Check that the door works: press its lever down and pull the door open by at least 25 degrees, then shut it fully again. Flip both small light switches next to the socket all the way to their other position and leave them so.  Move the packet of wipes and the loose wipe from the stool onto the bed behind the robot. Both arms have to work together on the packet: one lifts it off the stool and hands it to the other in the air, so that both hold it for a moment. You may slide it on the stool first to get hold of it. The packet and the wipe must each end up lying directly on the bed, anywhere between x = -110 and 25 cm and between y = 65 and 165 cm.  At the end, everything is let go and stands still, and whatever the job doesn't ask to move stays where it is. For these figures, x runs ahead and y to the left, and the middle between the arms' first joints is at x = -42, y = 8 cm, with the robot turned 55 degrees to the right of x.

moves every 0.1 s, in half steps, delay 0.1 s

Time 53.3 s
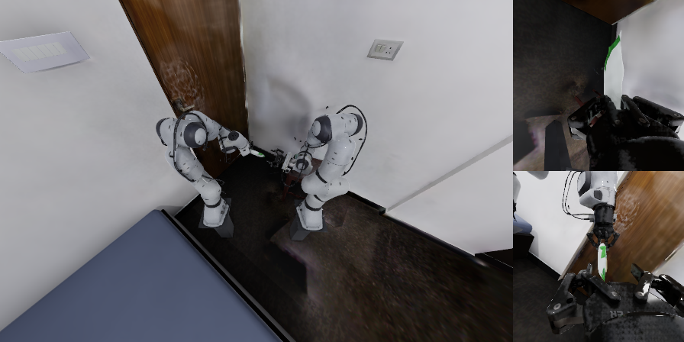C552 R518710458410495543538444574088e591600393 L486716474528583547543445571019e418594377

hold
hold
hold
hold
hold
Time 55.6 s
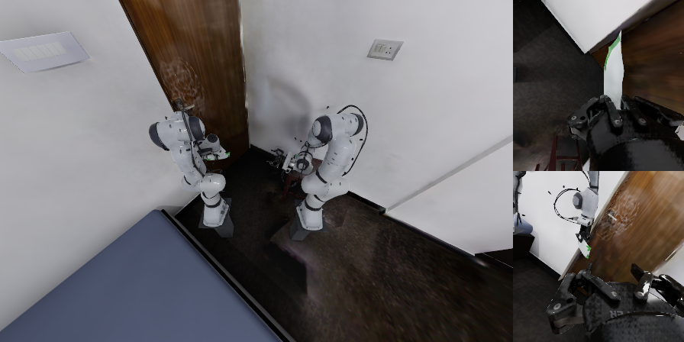C552 R519710457410495542538444574088e591600393 L401735476477590537478458588019e413594380

L343528420496452508490e484502503
L347528406496450508490e482502501
L354526395496450508490e480502501
L361524383497450510490e478502499
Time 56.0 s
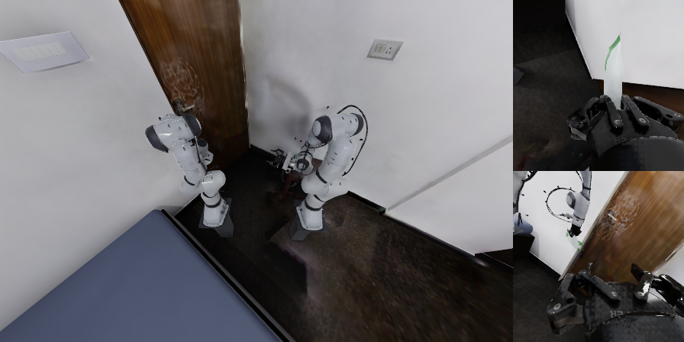C552 R519710457410495542538444574088e591600393 L367741458460589522448458575019e409595380

L370524370497450510490e476504497
L380522360497450510490e474504492
L395520353500452508490e475504490
L407516346499452510490e475504484
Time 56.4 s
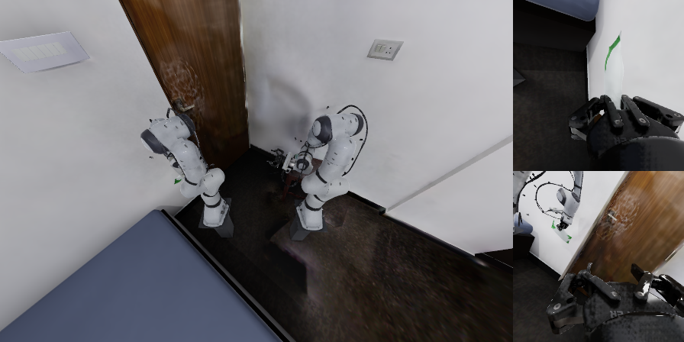C552 R519710457410495542538444574088e591600393 L340745430449586503426455551019e404596379

L420514339499452510490e475504480
L434514338499452512490e475504478
L448514338501454512490e474504474
L462512337501456512490e474504468
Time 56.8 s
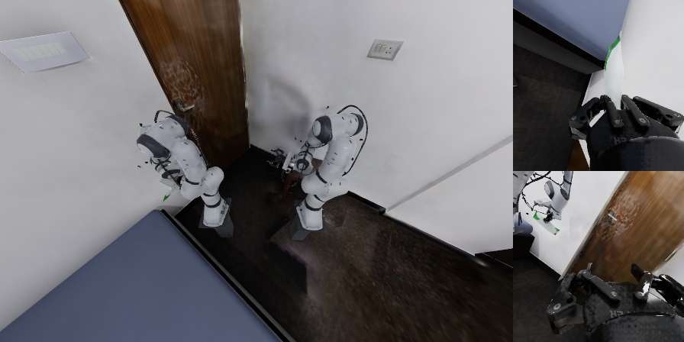C552 R519710457410495542538444574088e591600393 L324748396445582483417449521019e399596375

L474510342503456512490e478504463
L484508339503456512490e481504459
L496510337503456512490e483504457
L508508340503458514490e487504455
